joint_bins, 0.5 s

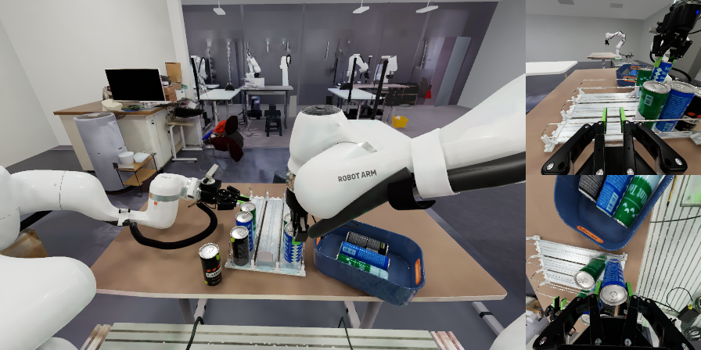R joints 25 -24 26 -144 7 131 133, 294 -65 152, 16 4 -99, -99 -3 -16, 54. L joints -118 -75 102 -126 -15 143 108, 516 98 95, -12 -98 -16, -99 12 1, 26. Camera -155 7 569, 88 3 -47, 3 -100 -1

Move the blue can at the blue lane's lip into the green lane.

128 131 130 123 128 136 130 41 128 128 128 128 128 128 128 75
